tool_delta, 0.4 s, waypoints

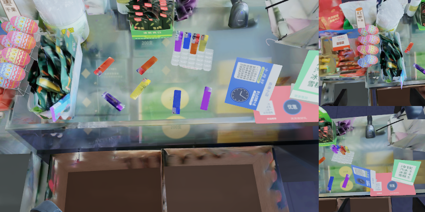R 346 323 306, -4 88 48, 100 4 1, 88. L -369 325 286, -2 88 47, 100 4 -3, 88. Camera 751, 1 89 46, 100 -1 0

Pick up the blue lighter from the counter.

R509460552512495546500 L529595513496490567452
